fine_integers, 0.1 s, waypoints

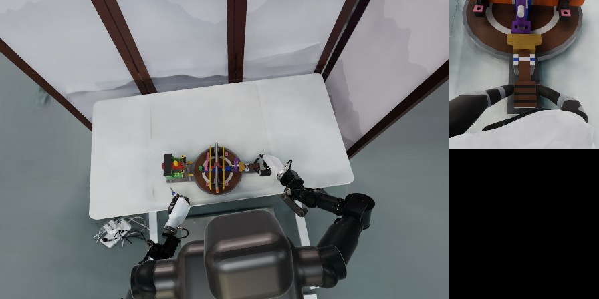R 410 -131 45, 4 73 -68, 100 -3 2, 23, tips -30 132 183, -35 171 192, -34 130 137, -57 133 135, -75 133 133. L 296 227 34, 61 35 -71, 44 -89 -6, 13, tips 46 133 179, 52 163 188, 48 129 136, 70 130 131, 89 132 128. Camera 40 19 1244, 36 -2 -93, -8 -100 -2
40973,-13148,4474,-17670,-17296,-7889,2299,-2984,13183,18299,-3540,17093,19152,-3436,13029,13715,-5705,13260,13540,-7538,13263,13332,29577,22679,3433,-26426,-5869,-10745,1314,4567,13279,17944,5234,16298,18758,4791,12907,13563,6956,13015,13108,8860,13211,12809

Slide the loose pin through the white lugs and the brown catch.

40975,-13252,4299,-17675,-17324,-7919,0,-2997,13138,18321,-3532,17053,19143,-3436,13029,13714,-5705,13260,13540,-7538,13263,13332,29529,22636,3389,-26402,-5912,-10714,0,4568,13274,17947,5237,16310,18762,4791,12907,13563,6949,13018,13090,8860,13211,12809
